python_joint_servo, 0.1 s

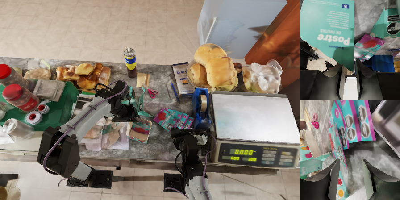R joints 9 35 2 -1 5 69, 235 -175 44, 83 4 -55, -48 -44 -76, 41. L joints -22 96 70 -58 19 -109, 273 24 108, -3 -33 -94, 100 -7 -1, 17. Camera 7 -45 894, 43 1 -90, 5 -100 1
right.servo_j([0.152, 0.613, 0.042, -0.019, 0.083, 1.200])
right.gripper.move(0.041)
left.servo_j([-0.386, 1.683, 1.224, -1.009, 0.327, -1.903])
left.gripper.move(0.017)

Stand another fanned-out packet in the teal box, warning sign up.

right.servo_j([0.146, 0.608, 0.035, 0.003, 0.041, 1.202])
right.gripper.move(0.042)
